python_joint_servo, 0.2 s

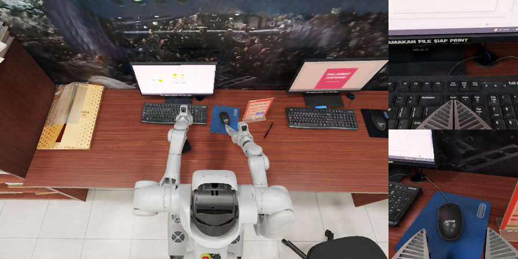R joints -69 -6 -4 -143 -1 -68 9, 521 -160 111, 80 18 -57, 22 -98 0, 78. L joints 45 -6 8 -108 0 63 8, 654 132 52, 77 -4 -64, -5 -100 0, 0. Camera -140 40 1302, 47 3 -88, 2 -100 -2
right.servo_j([-1.209, -0.106, -0.064, -2.492, -0.014, -1.179, 0.162])
right.gripper.move(0.078)
left.servo_j([0.789, -0.106, 0.148, -1.889, 0.008, 1.107, 0.132])
left.gripper.move(0.000)

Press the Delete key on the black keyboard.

right.gripper.move(0.080)
left.servo_j([0.758, -0.107, 0.142, -1.824, 0.004, 1.069, 0.130])
